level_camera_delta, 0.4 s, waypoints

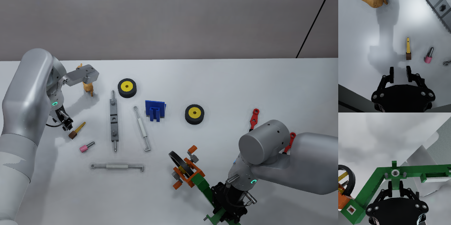R 120 912 192, -21 93 -31, 62 -12 -78, 16. L -295 979 452, -9 99 4, 76 10 -64, 29. Camera 1052, 0 90 44, 100 0 0

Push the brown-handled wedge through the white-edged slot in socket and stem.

R500500500500500500484 L516512484495492487499
